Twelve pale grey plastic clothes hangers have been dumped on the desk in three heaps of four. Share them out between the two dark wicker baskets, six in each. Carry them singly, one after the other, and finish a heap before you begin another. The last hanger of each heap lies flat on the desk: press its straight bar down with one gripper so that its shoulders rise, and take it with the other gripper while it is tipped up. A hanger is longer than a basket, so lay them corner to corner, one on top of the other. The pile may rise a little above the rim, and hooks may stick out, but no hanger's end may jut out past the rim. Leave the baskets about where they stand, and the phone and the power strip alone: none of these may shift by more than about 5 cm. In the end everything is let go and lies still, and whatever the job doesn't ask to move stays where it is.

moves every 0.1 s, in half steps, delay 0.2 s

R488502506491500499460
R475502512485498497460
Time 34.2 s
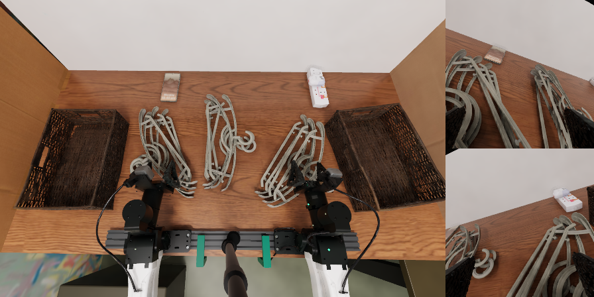C569 R565659301494510599596528503089 L446658300506513599593462499089

R458496522475498495464
R453468529475502495482
R448456537473504493492
R449460542469508496500
R445468545466508496500
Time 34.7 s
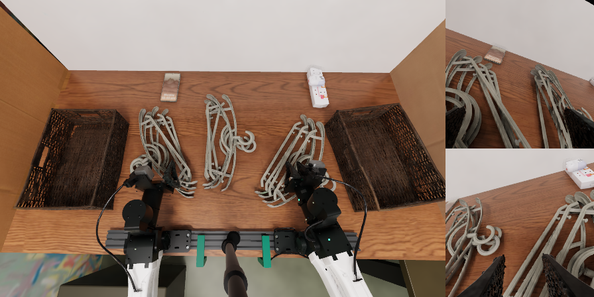C569 R555665303487533593597524506032 L446658300506513599593462499089

R439470546467506499500
R434466547468504500500
R428466548467500502500
R424464550468498504500
R417464550467496506500
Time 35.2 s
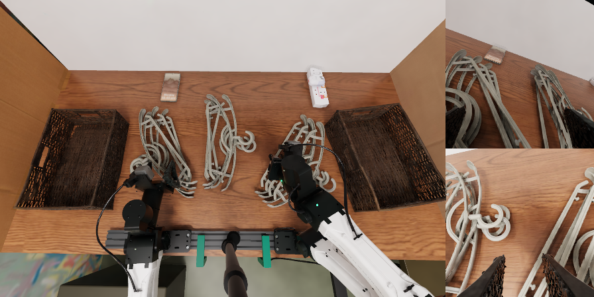C569 R541666309490567574599514501032 L446658300506513599593462499089

R410468549465492508500
R405472549464490509500
R404472548463490511500
R402474547462490510500
R398474549460488512500
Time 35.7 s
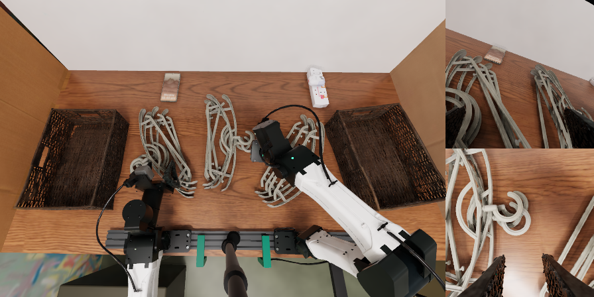C569 R528665316491586551599511501032 L446658300506513599593462499089

R398476549462488513500
R398478549462488513500
R402480547465488512500
R422484536476490513500
R431492530482490512500
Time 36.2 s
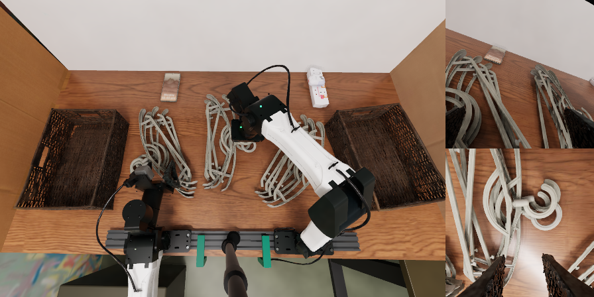C569 R513663325489598519599510503032 L446658300506513599593462499089

R441494522483490510500
R440498527486490510500
R450504519487490508500
R460510512494492508500
R470510508502494508500
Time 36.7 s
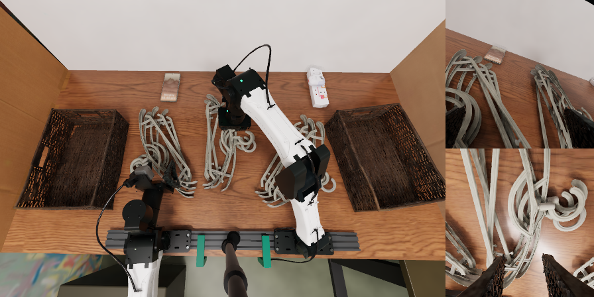C569 R502663331487599500599513504032 L446658300506513599593462499089

R477510501503496507500
R482516497
R486512495
R486502495
R487490498504496505500
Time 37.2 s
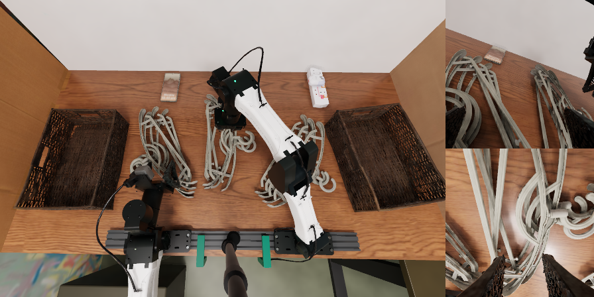C569 R500669331486599498599514505032 L446658300506513599593462499089

R487484498504496505500
R487478498505496506500
R487478498505496506500
R487478498507496505500
R487478498507496505500
R488480499507498505500
R492480502507498505500
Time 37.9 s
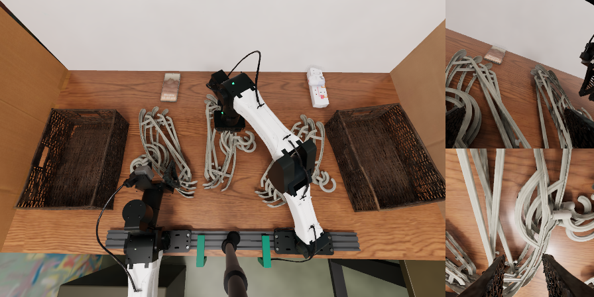C569 R499671331486599497599514505032 L446658300506513599593462499089

R498482503505500503500
R499486502
R499494502
hold
hold
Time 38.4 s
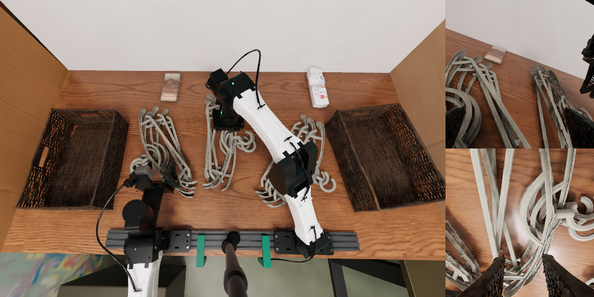C569 R498669331485599500599515506032 L446658300506513599593462499089

R499512504507500505500
R500530507512502508500
R502554501511502505500
R506566495506502502500
R507570493503504499500
R510552490
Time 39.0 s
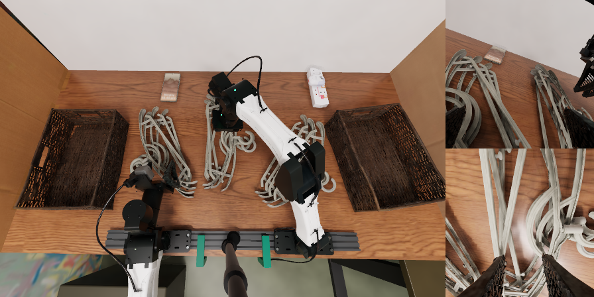C569 R496674334477597510597522509032 L446658300506513599593462499089

R507540490496504495500
R501532496
R499536497
R503542495
R506546492495504497500
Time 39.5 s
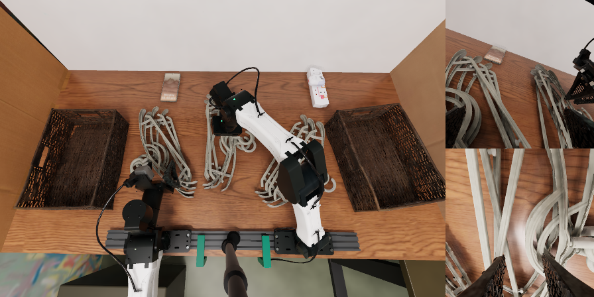C569 R495680334476596512597523509032 L446658300506513599593462499089

R506550492493504495500
R507550490492504494500
R505546493495504494500
R506548492493504493500
R508548488491504492500
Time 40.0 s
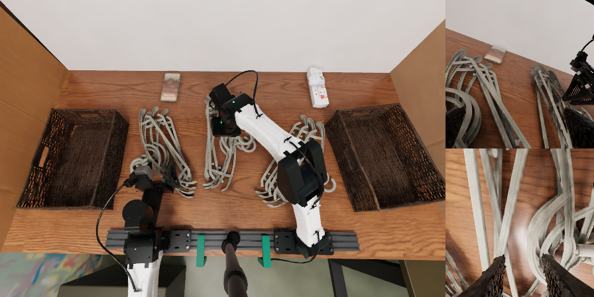C569 R495682335475596513597523510032 L446658300506513599593462499089

R510546490490504493500
R511546491490506493500
R511546491490506493500
R511546491491506492500
R511546491491506492500
R510542492493504493500
R506534495495502494500
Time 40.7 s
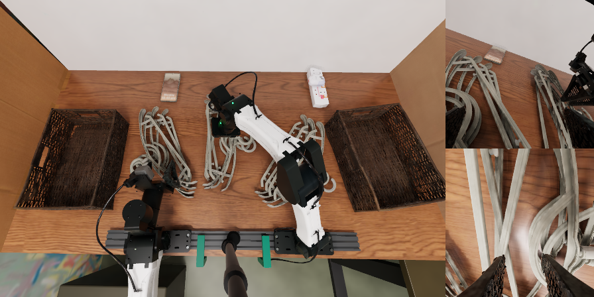C569 R494683334476596513597523509032 L446658300506513599593462499089

R505522496
R503508499
hold
hold
hold
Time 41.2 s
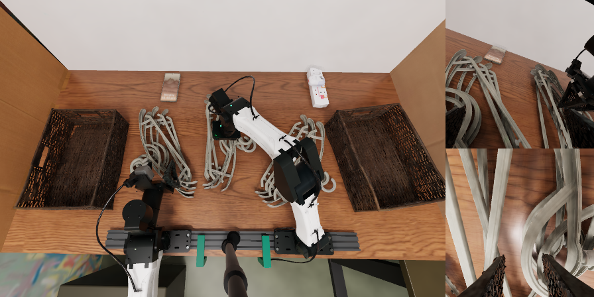C569 R495688334478597510598521507032 L446658300506513599593462499089

R498500499500500500468
R500500500500500500468
R500498500499500502487
R500498500499500502487
R499498502499500502487
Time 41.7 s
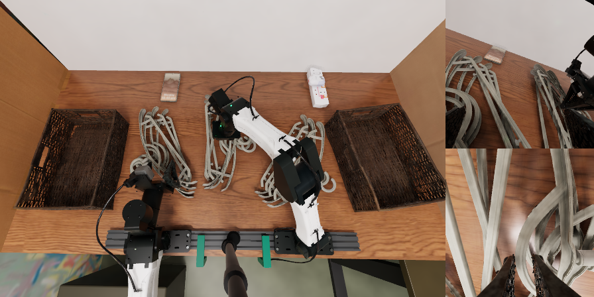C569 R495688333479597510598521507014 L446658300506513599593462499089

R499482502
R499466502
R499436502
R496408509
R491394516508500506490
R490390518510500507490
R494408513508500506490
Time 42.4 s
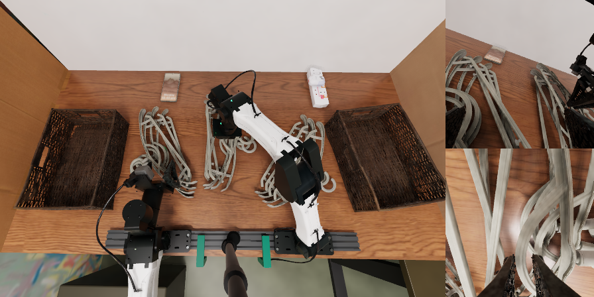C569 R496679332481598507598519507013 L446658300506513599593462499089

R492424512507500505490
R494454508
R494474508
R497486505
R498488503
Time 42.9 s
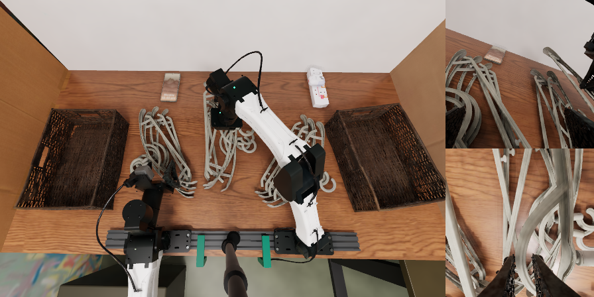C569 R495667333479597510598520507013 L446658300506513599593462499089

R498486503
R498484503
R498486503
R499490502
R500494500
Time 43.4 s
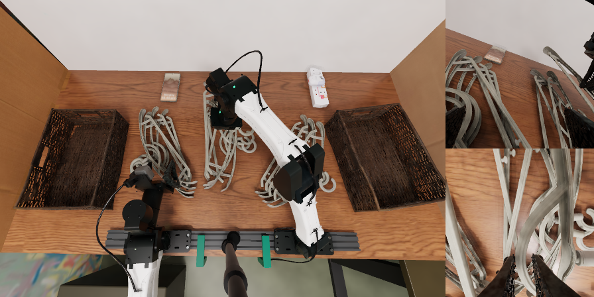C569 R495666334479597510598520507013 L446658300506513599593462499089

hold
hold
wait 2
R523494499499502497490
R546490497499504494490
R571484493498506492490
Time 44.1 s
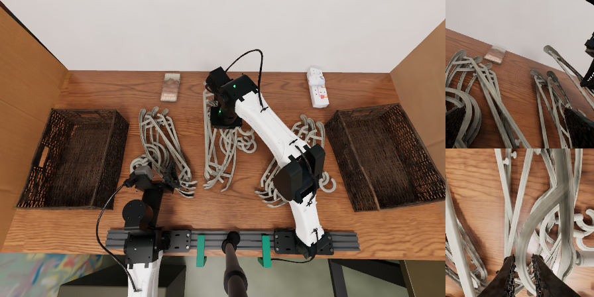C569 R495666334479597510598520507013 L446658300506513599593462499089

R592478490498506489490
R599464493502506490490
R599458493504506491490
R600460489504504488490
R603466488502504487490
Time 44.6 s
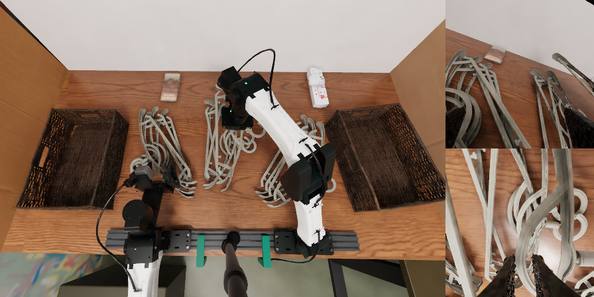C569 R508665332485599507599515501013 L446658300506513599593462499089

R579474491502502490490
R580474490502502490490
R587474487501502488490
R601472485502504487490
R583474489504502488490
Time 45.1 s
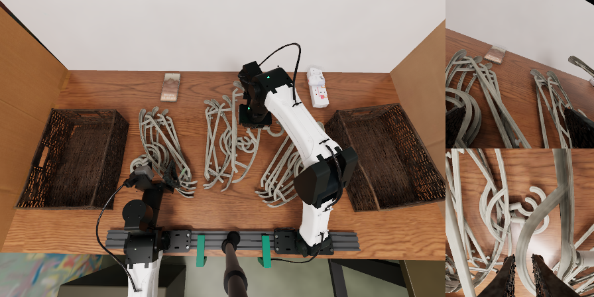C569 R523661332492600505600509497013 L446658300506513599593462499089

R580474487504502488490
R585474483502500487490
R600474482500502486490
R583476485502502487490
R581476485504502488490
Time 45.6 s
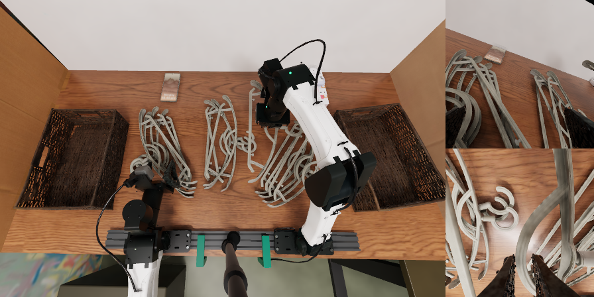C569 R539658331498600505600502492013 L446658300506513599593462499089

R586478482502502487490
R600476479500504486490
R581476481500502486490
R580476480500500486490
R584478480500500486490
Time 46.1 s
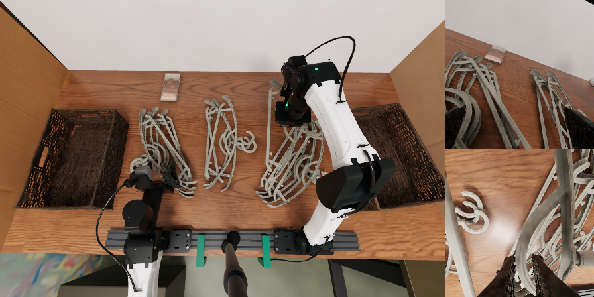C569 R554655330505600504599495487013 L446658300506513599593462499089

R599474481503502485490
R581474481502502487490
R579474477502500487490
R581476478500500486490
R598474478501504484490
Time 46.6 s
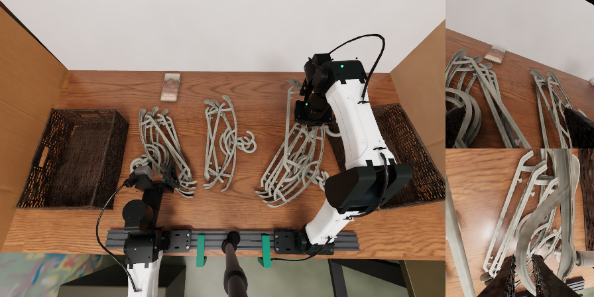C569 R567653329511599503598490484013 L446658300506513599593462499089

R580474480503502485490
R577472480503500485490
R580470480503500485490
R595468478503502482490
R579468481503502485490
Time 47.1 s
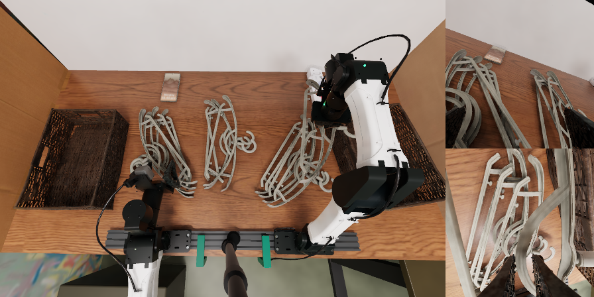C569 R583652327518598502597483481013 L446658300506513599593462499089

R577464483504502483490
R582464484504502483490
R597466482505502482490
R577472483503502485490
R577474483501500484490
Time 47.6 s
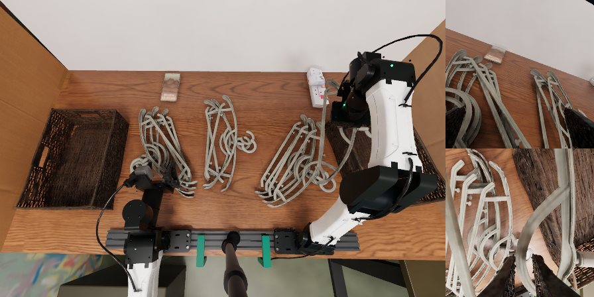C569 R599648325525597501594476476013 L446658300506513599593462499089

R581472488503500482490
R597474487503502482490
R580482490501502484490
R579488491499502484490
R583492492499502484490
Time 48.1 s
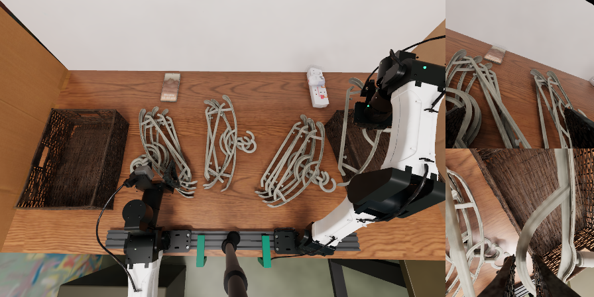C569 R613644322532595502591470472013 L446658300506513599593462499089

R598492492500504483490
R580494490497502486490
R580492490496502485490
R583492492496502485490
R598490488497504483490
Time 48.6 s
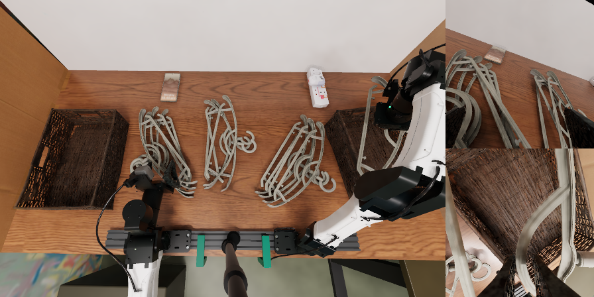C569 R627642321538592502588464469013 L446658300506513599593462499089

R581494488497504486490
R580494487497502486490
R583494489499502484490
R597492487498504482490
R579496484496504485490
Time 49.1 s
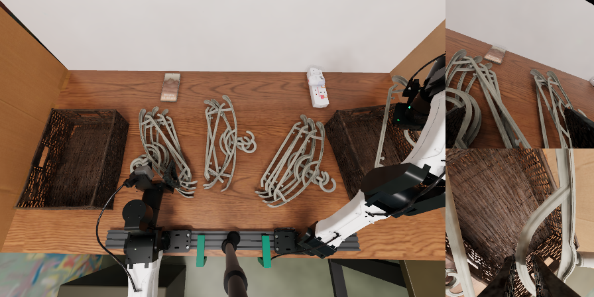C569 R642640320545589503584459465013 L446658300506513599593462499089

R573500485496504488490
R567500488496502488490
R568500486497502486490
R562502484496502488490
R552502485497502491490
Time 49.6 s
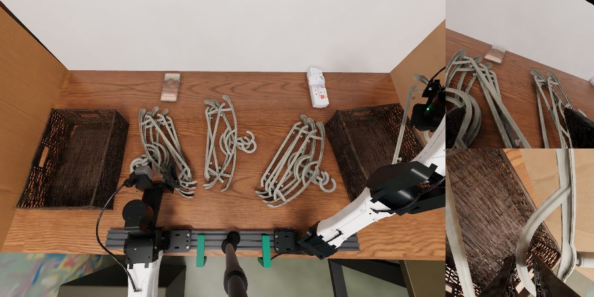C569 R655640319551586502580453462013 L446658300506513599593462499089

R535512485495502494490
R522516486496502495490
R512522486495502497490
R505522479494502498490
R502506477496502495490
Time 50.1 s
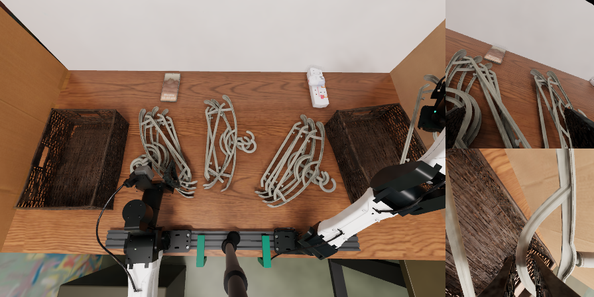C569 R660642319553584502578451461013 L446658300506513599593462499089

R501496474497502493490
R501482474501502491490
R503474478501500491490
R502472480500500493490
R504474481500502493490
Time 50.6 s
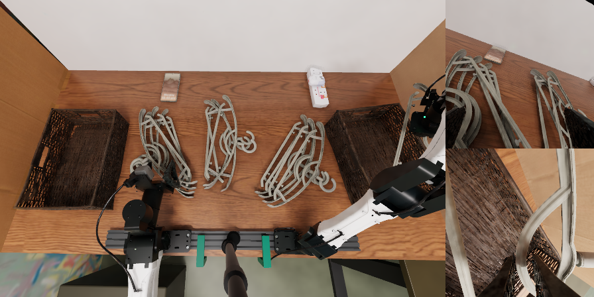C569 R660648318552585500579452462013 L446658300506513599593462499089

R504474481500502493490
R504474481500502493490
R504478483500502493490
R506486487
R505498493
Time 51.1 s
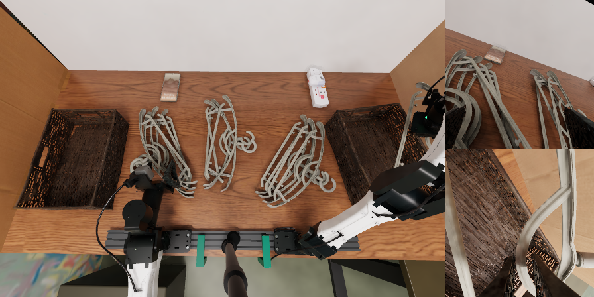C569 R660645316554584500578450462013 L446658300506513599593462499089

R501504498
R500504500
hold
hold
hold
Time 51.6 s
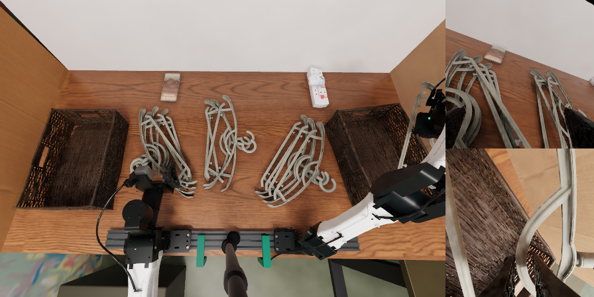C569 R660644315555583499577449462013 L446658300506513599593462499089

R500520490
R498536479497500501490
R491552467494500501490
R486556468
R482558470496498499490
R479560471
R478562472497500498490
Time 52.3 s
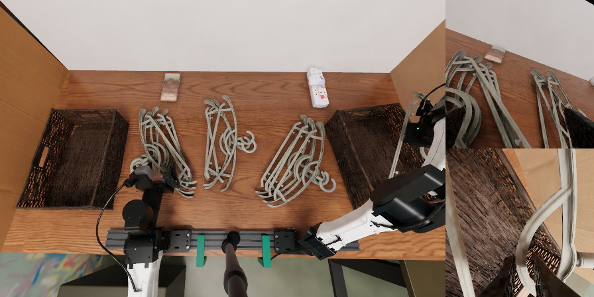C569 R659656311556583499576448462013 L446658300506513599593462499089

R479564474
R483566479493500500490
R487566486489500502490
R494566498486500503490
R496570502483500503490
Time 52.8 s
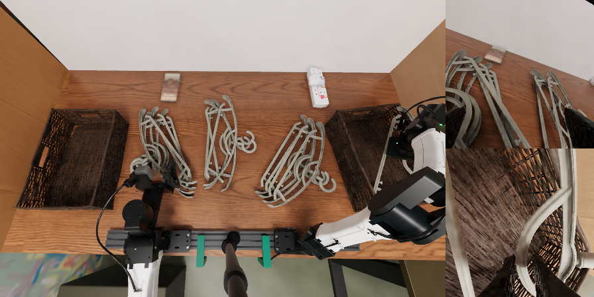C569 R656668306557582498576446463013 L446658300506513599593462499089

R499570502482500505490
R499574502479502505490
R499568502482502505490
R499562504483502503490
R499554504486502503490
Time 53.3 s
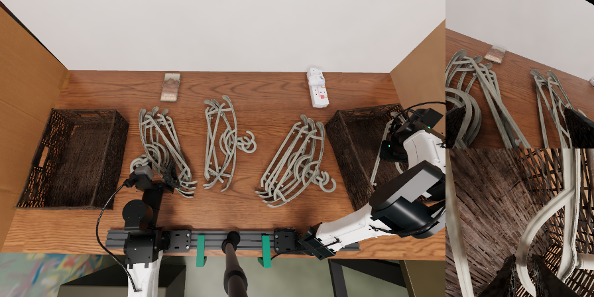C569 R656677306556583493577445466013 L446658300506513599593462499089

R499546504488502504490
R499542504489502502490
R501542506489502502490
R502544508489502502490
R502544508491502503490
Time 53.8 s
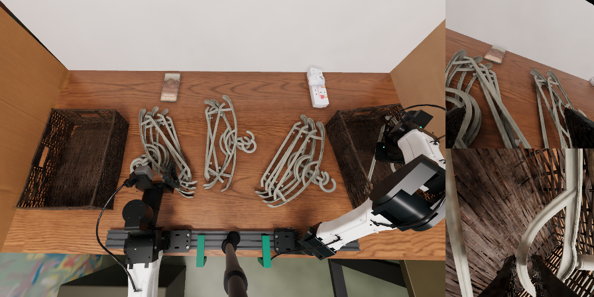C569 R656681306556582489577444469013 L446658300506513599593462499089

R502534508492502502490
R502526508493502503490
R502522508494502501490
R502522508
R502520508
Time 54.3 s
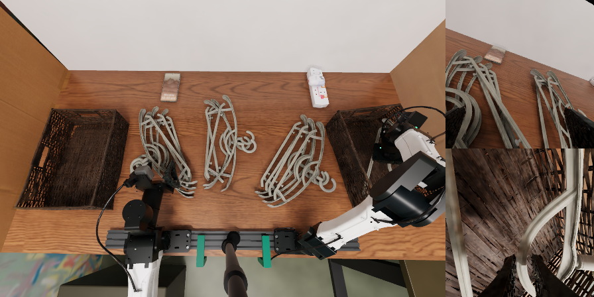C569 R656685306555583487577444470013 L446658300506513599593462499089

R502520508
R502514508
R500504507
R500502507
R499500504
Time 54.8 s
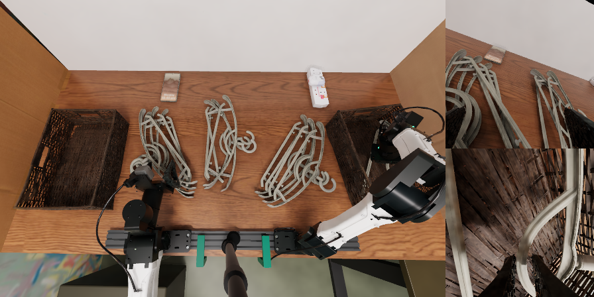C569 R657687307554582485578443472013 L446658300506513599593462499089

R499500504
R499500504
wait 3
R501500503502500501520
R501500503502500501520
R499502502502500501515
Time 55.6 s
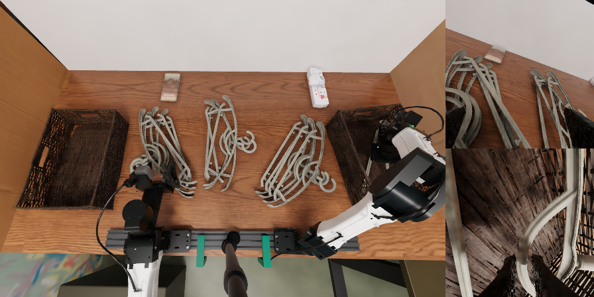C569 R657687307555582484577443471016 L446658300506513599593462499089

R497506498
R495506497
R495506497
R488492499
R480478501
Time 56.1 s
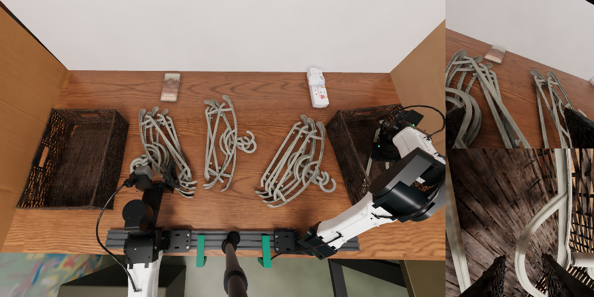C569 R657686308555582485576443469031 L446658300506513599593462499089

R471450504
R470420511
R473374518507500493500
R474340521512502489500
R450338524517502493500
